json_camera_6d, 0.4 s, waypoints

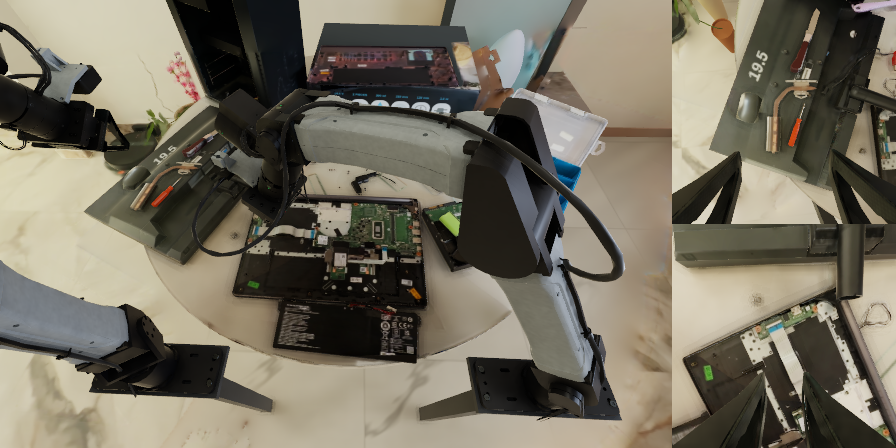R -125 -25 574, -31 39 87, 47 -73 50, 31. L -407 -143 532, 8 9 99, 99 9 -9, 71. Camera 556, -3 -57 -82
{"right": {"position": [-0.125, -0.025, 0.574], "rotation": [-0.828, -0.558, -0.048, 0.465, -0.733, 0.496], "gripper": 0.031}, "left": {"position": [-0.407, -0.143, 0.532], "rotation": [0.097, -0.992, 0.083, 0.992, 0.089, -0.092], "gripper": 0.071}}

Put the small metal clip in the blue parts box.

{"right": {"position": [-0.193, -0.003, 0.606], "rotation": [-0.803, -0.588, -0.093, 0.475, -0.727, 0.495], "gripper": 0.031}, "left": {"position": [-0.407, -0.143, 0.532], "rotation": [0.097, -0.992, 0.084, 0.992, 0.089, -0.091], "gripper": 0.070}}
